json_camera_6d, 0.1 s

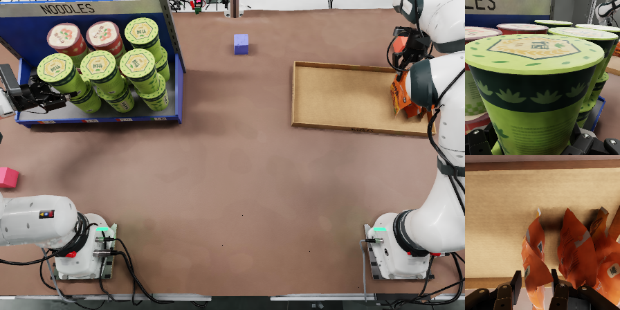R 648 -288 1089, -4 82 57, 100 8 -5, 41. L -538 -234 966, 80 -39 47, 56 75 -34, 79. Camera 1034, -1 -35 -94
{"right": {"position": [0.648, -0.288, 1.089], "rotation": [0.083, -0.561, 0.824, 0.996, 0.077, -0.048], "gripper": 0.041}, "left": {"position": [-0.538, -0.234, 0.966], "rotation": [0.220, -0.533, -0.817, 0.565, 0.753, -0.338], "gripper": 0.079}}

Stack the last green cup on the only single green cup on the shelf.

{"right": {"position": [0.648, -0.288, 1.089], "rotation": [0.083, -0.561, 0.824, 0.996, 0.077, -0.048], "gripper": 0.040}, "left": {"position": [-0.540, -0.246, 0.972], "rotation": [0.237, -0.502, -0.832, 0.559, 0.771, -0.306], "gripper": 0.039}}
